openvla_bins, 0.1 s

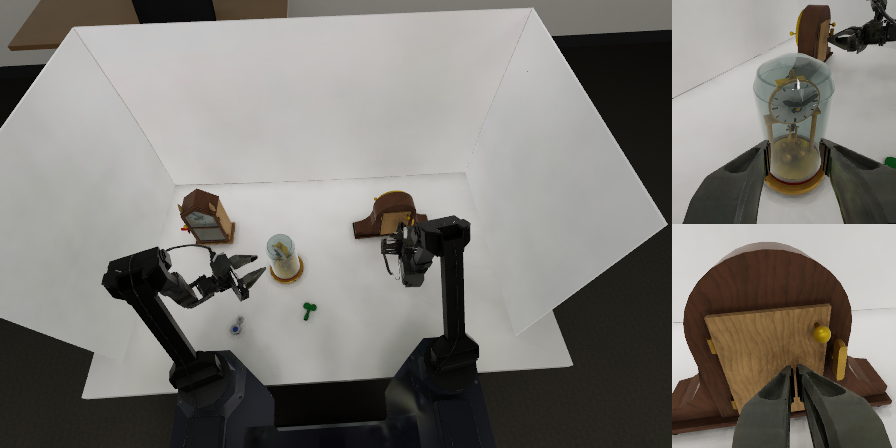R 211 7 1173, -3 -73 68, 100 -4 0, 0. L -229 119 1063, 78 -37 51, 60 68 -42, 39. Camera 1092, -2 -53 -85

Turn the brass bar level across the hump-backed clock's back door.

128 130 127 128 128 128 0 128 128 128 128 128 128 149
